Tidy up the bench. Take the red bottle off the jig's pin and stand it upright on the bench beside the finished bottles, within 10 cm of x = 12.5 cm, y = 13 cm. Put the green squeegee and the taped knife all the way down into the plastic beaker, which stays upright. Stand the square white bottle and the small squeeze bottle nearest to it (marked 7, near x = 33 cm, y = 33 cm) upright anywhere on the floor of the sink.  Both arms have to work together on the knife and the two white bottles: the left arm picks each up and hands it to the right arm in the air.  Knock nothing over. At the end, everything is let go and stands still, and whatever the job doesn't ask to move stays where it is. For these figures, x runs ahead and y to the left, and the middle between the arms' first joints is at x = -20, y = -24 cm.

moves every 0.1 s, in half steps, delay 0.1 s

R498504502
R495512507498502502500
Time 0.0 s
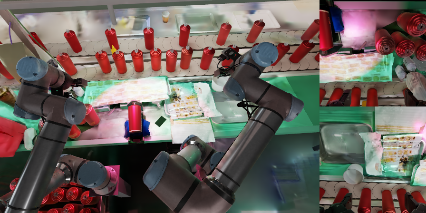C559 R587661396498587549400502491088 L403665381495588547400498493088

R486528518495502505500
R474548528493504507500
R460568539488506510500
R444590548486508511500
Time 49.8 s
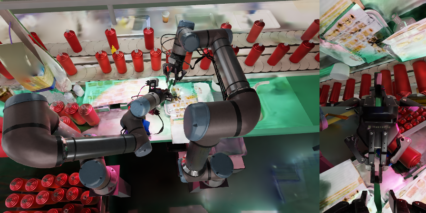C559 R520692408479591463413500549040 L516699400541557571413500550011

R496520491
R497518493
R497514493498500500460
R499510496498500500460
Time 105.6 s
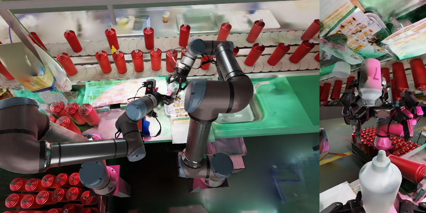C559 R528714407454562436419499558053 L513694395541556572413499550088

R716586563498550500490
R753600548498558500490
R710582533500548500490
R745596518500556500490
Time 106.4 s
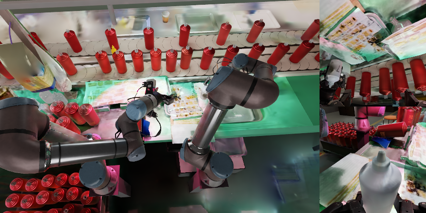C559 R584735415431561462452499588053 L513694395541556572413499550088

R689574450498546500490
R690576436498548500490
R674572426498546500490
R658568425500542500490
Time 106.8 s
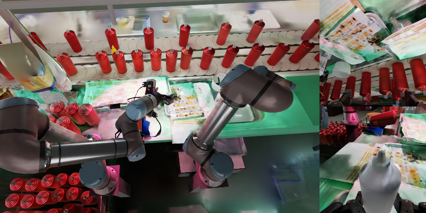C559 R606743410425561475469500595053 L513694395541556572413499550088

R623554435500534500490
R583538453500524500490
R549522471500514500490
R524512484500508500490
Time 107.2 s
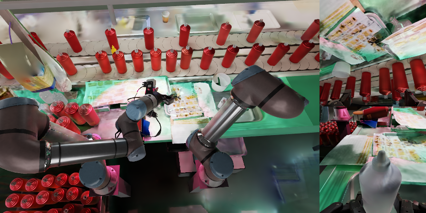C559 R622750402422562487483500599053 L513694395541556572413499550088

R512506492
R505504497
hold
hold
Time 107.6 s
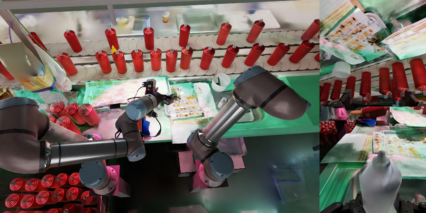C559 R624751401422562489486500599053 L513694395541556572413499550088

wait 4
L498504502
L493516507493498505500
L484536511484496509500
L470562517472494517500
L454584517461490521500
L433604517448484526500
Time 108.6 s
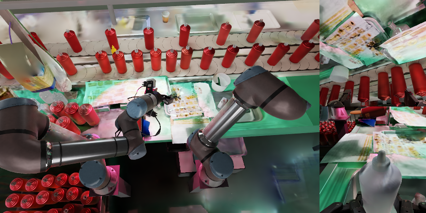C559 R624751401422562489486500599053 L511698396538562569413499549088

L412620511437480528500
L392626499427474530500
L372626485419466529500
L360620466411460527500
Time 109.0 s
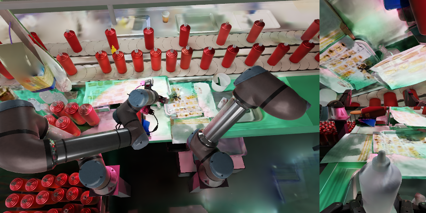C559 R624751401422561489486500599053 L502712398525580554409500542088

L351606450407454525500
L350586434406450522500
L355564420407448518500
L366542412412446513500
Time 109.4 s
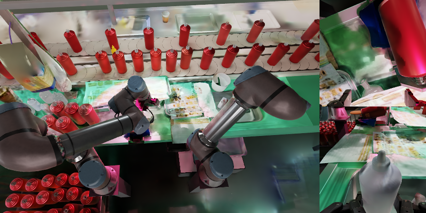C559 R624751401422561489486500599053 L485725393508597523403502525088

L383524412420448511500
L404508420431452509500
L426500432444458507500
L447494449458468504500
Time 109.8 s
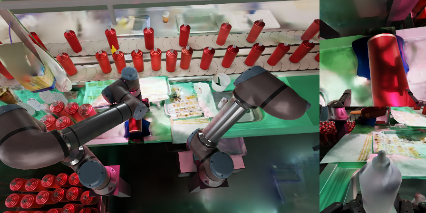C559 R624751401422561489486500599053 L470729383502599490400502503087

L468494467473480503500
L482496480484488501500
L492498490492494500500
L497498495
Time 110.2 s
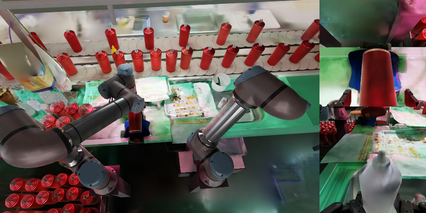C559 R624751401422562489486500599053 L465729378502597477400500493087

hold
hold
hold
R500510500
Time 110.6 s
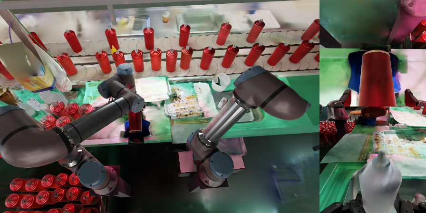C559 R624751401422562489486500599053 L465729377502597475400500492087

R500522500
R500532500
R498542500
R498544500
R498546500
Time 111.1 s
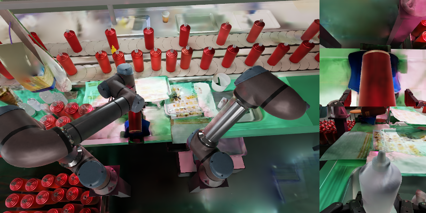C559 R624755401422562489486500599053 L465728377502597475400500492087

R498546500 L500512502
R496548499 L499522504
R496548499 L499532506
R496548499 L497540504
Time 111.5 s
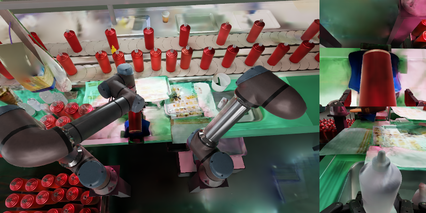C559 R624760401422562489486500599053 L465730378502597476400500492087

R496548499 L497544504
R496548499 L497546504
R496548499 L497546504
R496548501 L498546502
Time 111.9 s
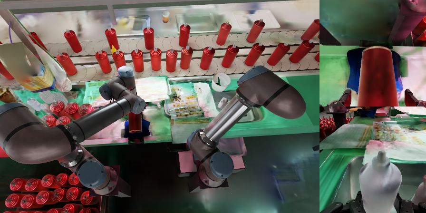C559 R624765401422562489486500599053 L465734378502597476400500492087

R496548501 L498546502
R496548501 L498546500
R496542499 L496546497
R496536499 L497546495
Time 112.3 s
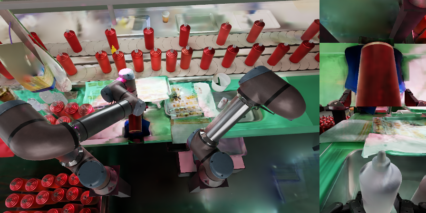C559 R624771401422562489486500599053 L465740379502597476400500492087

R496528499 L497540495
R496522499 L499536496
R498518500 L499528496
R498514500 L499522496
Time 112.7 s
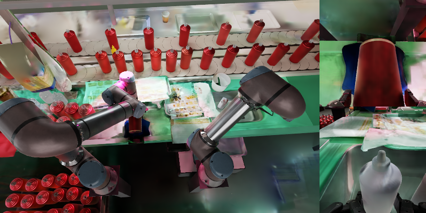C559 R624774401422562489486500599053 L465744378502597476400500492087

R496510499500500502525 L499516496500500500460
R496508499500500502525 L499512496500500500460
R496504499500500502525 L501508496500500500460
R498504500500500500525 L501506496
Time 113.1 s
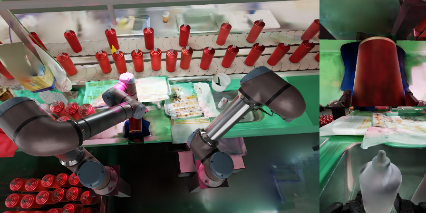C559 R624775401422562489486500599054 L464746378502597476400500492085

R498492500500500500524 L501504496500500500460
R500482500500500500507 L501504496500500502460
R502474500 L500504492500500502460
R504466501 L500504488
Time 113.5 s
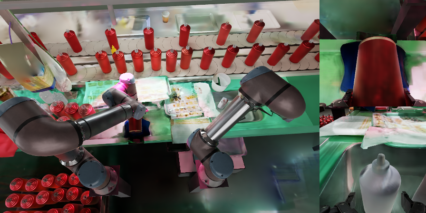C559 R624774401422561489486500599078 L465746378502597476400500491081

R508462502 L500504482
R510460502 L501504476
R512460502 L502504472
R514460503 L502504470
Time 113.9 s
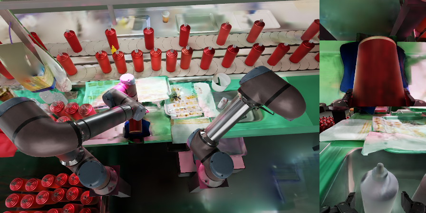C559 R624771401422561489486500599078 L465747377502597476400500491081

R516460503 L501492476
R518460503 L502480482
R518460502 L498470487
R520460502 L496464491
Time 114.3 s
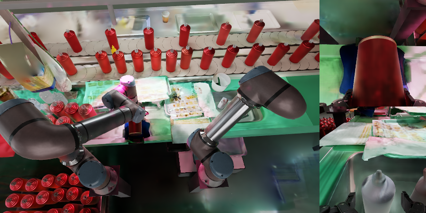C559 R626766401422561489486500599078 L465746374501597476400499491081

R520462502 L495460495
R520462502 L495458497
R516470503 L492458498
R512480502 L490458498
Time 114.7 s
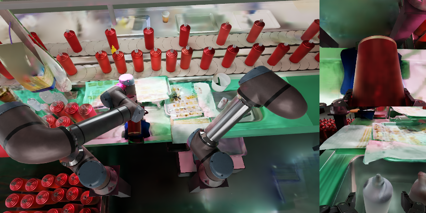C559 R628761402422561489486500599078 L464741373501597476400499491081

R508486502 L488458500
R504492501 L488460500
R502494500 L490468500
R502496500 L490470500
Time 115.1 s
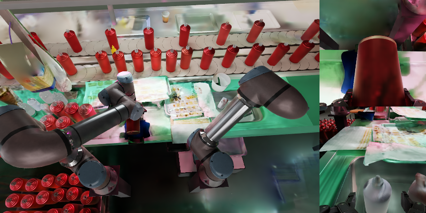C559 R629760402422561489486500599078 L463737373501597475400499491081

L488472500
L490474500
L488474500
L488476500
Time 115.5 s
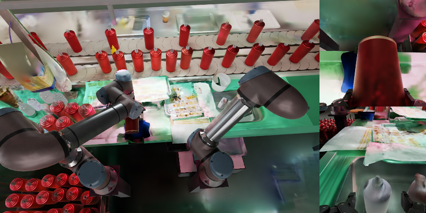C559 R629760402422561489486500599078 L461734373501597475400499491081

L487478502
L489480502
L489482502
L492482500
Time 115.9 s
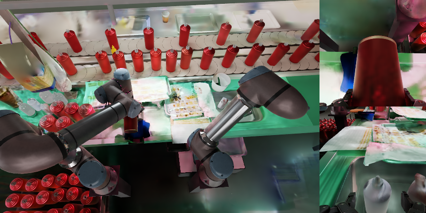C559 R629760402422562489486500599078 L460732373501597475400499491081

L492484500
L492484500
L492486500
L494488501
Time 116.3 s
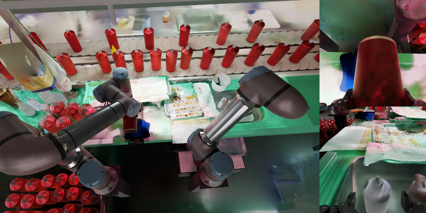C559 R629760402422562489486500599078 L459730373501597475400499491081

L494490501
L496490501
L496490501
L496490501
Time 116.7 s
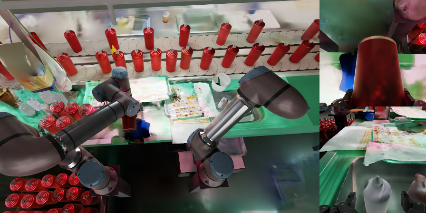C559 R629760402422562489486500599078 L458729373501597475400499491081

L494490501
L494490501
L494490501
L494490501
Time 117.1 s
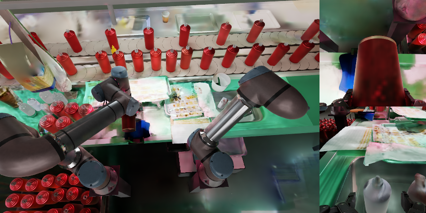C559 R629760402422562489486500599078 L458728373501597475400499491081

L496490501
L496492501
L496492501
L496492499
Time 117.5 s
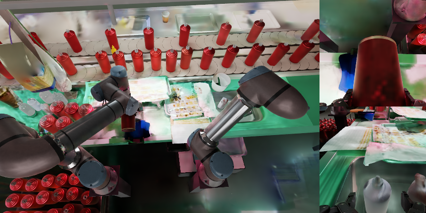C559 R629760402422562489486500599078 L457727373501597475400499491081

L498494500
L498496500
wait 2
L498498500
L495502497499496504490
L487508491498492508490
L480516486499486516490
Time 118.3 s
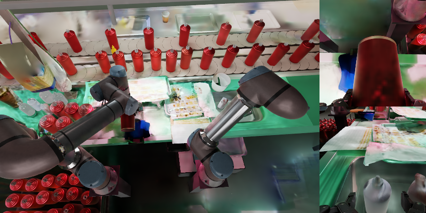C559 R629760402422561489486500599078 L456727373501597476400499491081

L471524480499480524490
L463532472500474531490
L453536468500470539490
L446538465502464543490
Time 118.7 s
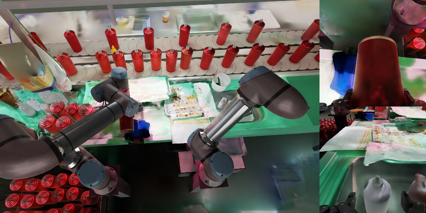C559 R629760402422561489486500599078 L453729371495597475402491484081

L436540461504460550490
L428540461510458555490
L422540460515456560490
L416536463520456563490
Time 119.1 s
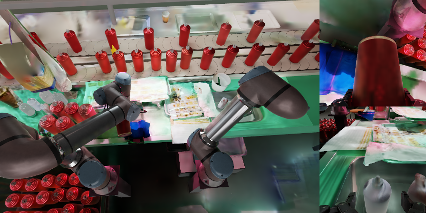C559 R629760402422561489486500599078 L445734366478594475411470466081

L413532466526454564490
L408528470532456565490
L407524474536456566490
L406518479542458565490
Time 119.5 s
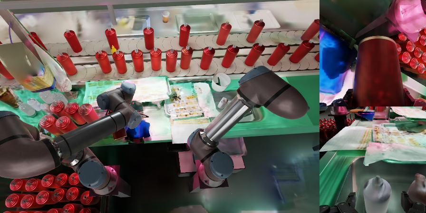C559 R629760402422561489486500599078 L436737362460589478427455448081

L407512486548462565490
L410506490553466561490
L413500497558470558490
L418496502561474555490
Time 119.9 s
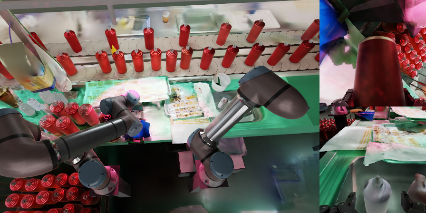C559 R629760402422561489486500599078 L424739360438577487454450427081

L423492509563478551490
L430490513564482545490
L437488518563486541490
L445486520562490537490
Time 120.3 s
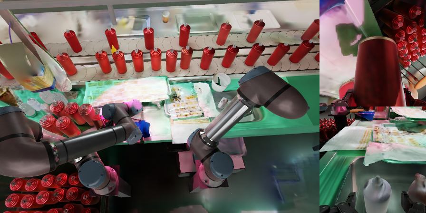C559 R629760402422561489486500599078 L416738361425566497469461413081

L453484521559494532490
L459484522556496527490
L467484522551500522490
L471486521546500517490
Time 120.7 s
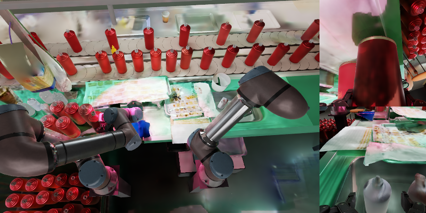C559 R629760402422561489486500599078 L409736364416553511477483404081

L478488518538502514490
L483492515531502510490
L488494510521502508490
L493496507513502505490
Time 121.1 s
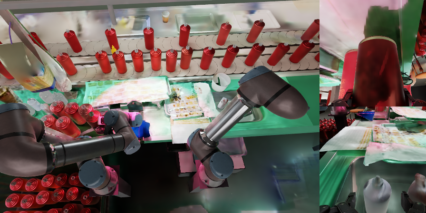C559 R629760402422561489486500599078 L407734366414547519477497403081

L495498503507502504490
hold
hold
hold
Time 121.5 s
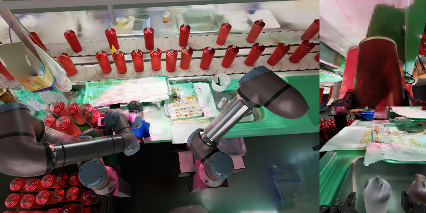C559 R629760402422561489486500599078 L406734367413545521476499403081

hold
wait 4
L502510498
L504522499
L506532499
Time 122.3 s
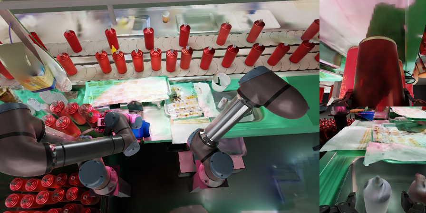C559 R629760402422561489486500599078 L406734367413544521476499403081

L507538497
L505536497
L502534498
L502526498
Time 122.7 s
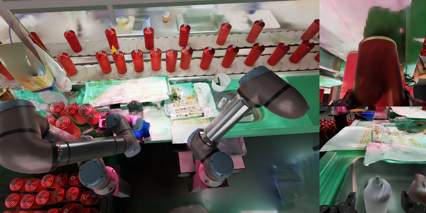C559 R629760402422561489486500599078 L407738367413544521476499403081

L502522498
L502516500
L502512500
L500508500502500498514
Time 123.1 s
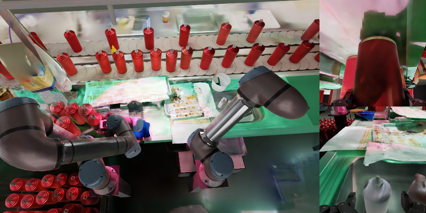C559 R629760402422561489486500599078 L407741366413544521476499403081

L500506500502500498507
L500504500502500498507
L500502500500500500507
L511496498500500500507
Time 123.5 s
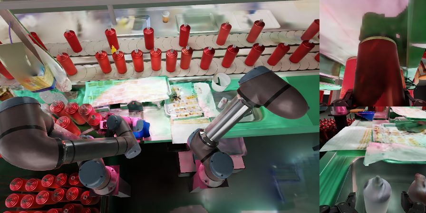C559 R629760402422561489486500599078 L407742366413544522476500403084

L519490496
L528484493
L534480491
L536476491
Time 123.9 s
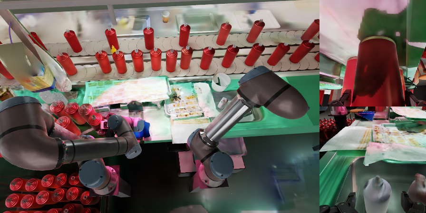C559 R629760402422561489486500599078 L408741366413544522476500403088

L538474491
L538472491
L536472491
L536470491
